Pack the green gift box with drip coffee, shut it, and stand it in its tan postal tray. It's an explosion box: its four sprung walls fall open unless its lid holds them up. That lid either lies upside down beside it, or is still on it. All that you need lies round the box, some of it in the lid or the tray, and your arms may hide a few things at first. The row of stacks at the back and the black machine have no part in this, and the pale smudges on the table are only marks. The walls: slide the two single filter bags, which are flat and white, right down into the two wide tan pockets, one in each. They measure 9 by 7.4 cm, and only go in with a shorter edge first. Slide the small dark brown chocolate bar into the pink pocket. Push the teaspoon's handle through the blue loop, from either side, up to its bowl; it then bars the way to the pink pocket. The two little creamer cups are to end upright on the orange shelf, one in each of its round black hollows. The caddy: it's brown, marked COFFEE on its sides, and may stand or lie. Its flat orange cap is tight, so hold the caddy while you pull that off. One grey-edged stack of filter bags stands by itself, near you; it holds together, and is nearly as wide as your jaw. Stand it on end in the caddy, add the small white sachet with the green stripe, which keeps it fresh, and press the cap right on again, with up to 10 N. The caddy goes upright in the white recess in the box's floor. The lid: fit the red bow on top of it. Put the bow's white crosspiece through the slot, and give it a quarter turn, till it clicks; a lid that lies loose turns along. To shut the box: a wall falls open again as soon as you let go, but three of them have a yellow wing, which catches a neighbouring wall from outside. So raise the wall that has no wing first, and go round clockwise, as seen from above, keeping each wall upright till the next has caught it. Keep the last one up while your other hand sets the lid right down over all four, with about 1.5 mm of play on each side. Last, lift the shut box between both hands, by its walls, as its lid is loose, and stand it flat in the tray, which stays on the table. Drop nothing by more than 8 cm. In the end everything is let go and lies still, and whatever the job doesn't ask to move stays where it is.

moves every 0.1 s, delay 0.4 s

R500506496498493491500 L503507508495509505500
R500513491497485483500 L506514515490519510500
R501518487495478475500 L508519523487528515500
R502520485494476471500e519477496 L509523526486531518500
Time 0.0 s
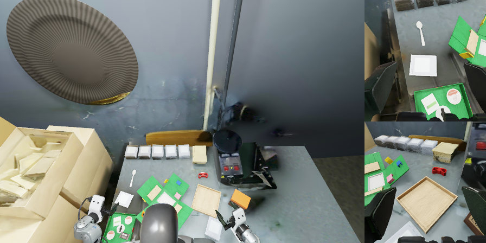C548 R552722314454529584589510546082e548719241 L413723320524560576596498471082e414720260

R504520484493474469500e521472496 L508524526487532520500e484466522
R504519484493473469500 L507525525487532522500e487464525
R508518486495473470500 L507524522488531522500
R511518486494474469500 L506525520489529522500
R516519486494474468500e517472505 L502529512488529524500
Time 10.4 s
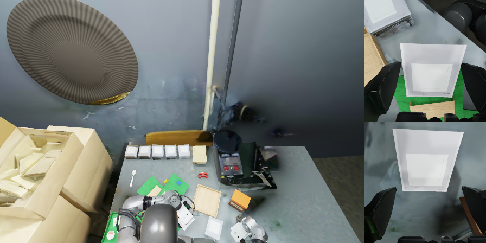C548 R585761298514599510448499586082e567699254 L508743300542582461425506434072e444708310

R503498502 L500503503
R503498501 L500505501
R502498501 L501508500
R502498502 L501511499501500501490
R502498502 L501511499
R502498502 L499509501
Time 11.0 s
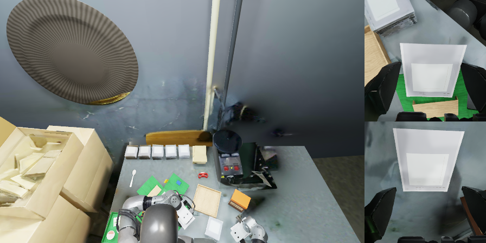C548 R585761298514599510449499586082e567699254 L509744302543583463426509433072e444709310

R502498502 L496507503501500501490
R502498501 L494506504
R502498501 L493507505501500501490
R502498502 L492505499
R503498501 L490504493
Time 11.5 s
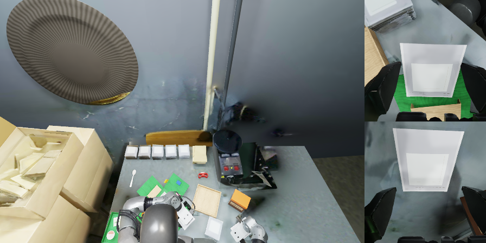C548 R585761298514599510449499586082e567699254 L509747302542583464426509433072e444710309

R503498501 L493503495499496503490
R503498501 L497503501497492504490
R503498501 L500504507495488505490
R503498501 L500504509494487505490
R502498501 L497505510496491504490
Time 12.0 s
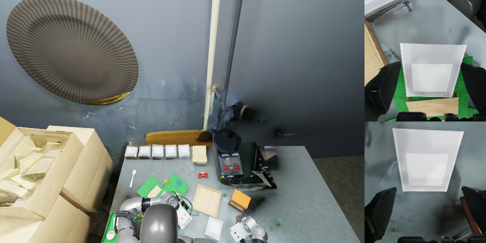C548 R585761298514598510449499586082e567699254 L505749303541584466427508432072e442711308

R501499501 L495506509499496503490
L496504506
L495504505
L494504505
L494504506501500501490
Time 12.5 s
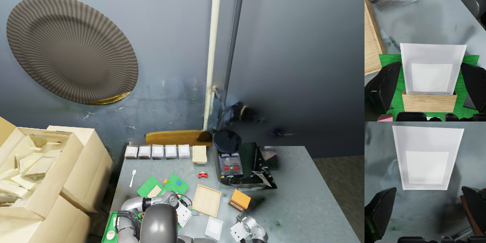C548 R586761298515598510449498586082e567699254 L505751306541586468437501422072e442711308

L496503504
L496503504
L495503504
L495504505501500502490
L495504505
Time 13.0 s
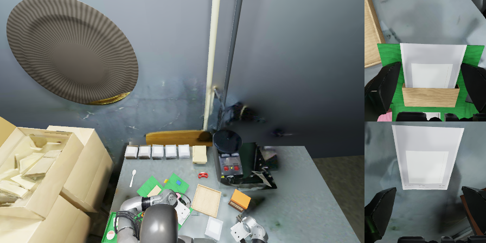C548 R586761298515598511449498586082e567699254 L503752308540586468437501422072e441711308

L496503503
L498500502
hold
hold
hold
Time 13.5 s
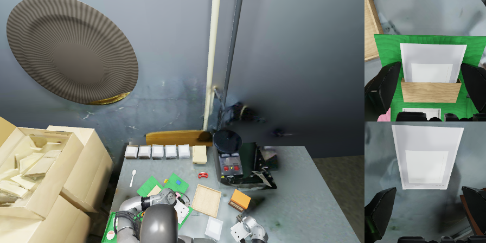C548 R586761298515598511449498586082e567699254 L501754310539587469437500422072e441711308

R501505499500501500500
R502510498500502500500
R503512497500503501500
R502509496
R501508497
R500508498
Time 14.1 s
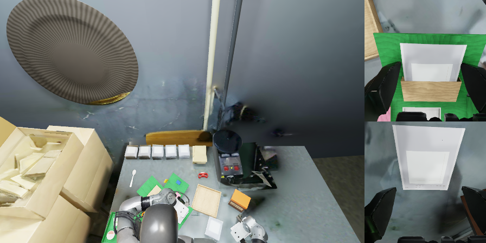C548 R586763298515598510450499586082e567700254 L501754310539587469437500422072e440711308

R500509499
R500509498
R499509498
R499508498
R499506499
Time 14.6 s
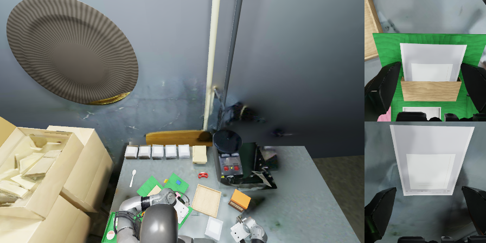C548 R587765298515598510450499587082e567701255 L501754310539587469437500422072e440711308

R499505498
R498505497500501501460
R497505497500501501460
R496504499501501502460
R496504499501501502460
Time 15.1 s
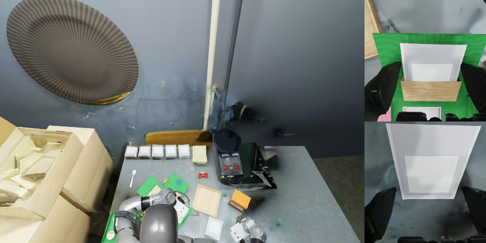C548 R587767298516598510450499587082e567703256 L501754310539587469437500422072e440711308

R496504499501501503460
R495504499
R496504499
R496504499
R496504498
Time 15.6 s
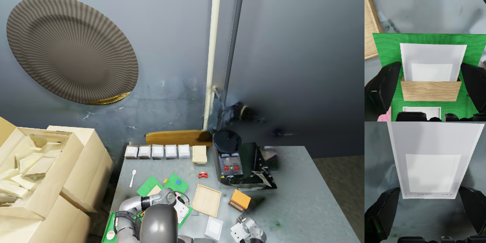C548 R588767298517598510450500587073e567702255 L501754310539587469437500422072e440711308

R495504499
R495504499
R496504499
R496504498
R496504499
R496504499
R496504499
R495504498
R495504499
R496490499 L500500500500500500514
R496476498 L500500500500500500510
R484466493501498509490 L500500499500500500508
R472464491504496517490
R454464492506492523490 L494489502
R444462497509489526490 L488478506
R433465508511486524490 L476470504500500498500
R428469514512485521490 L469469498500501495500
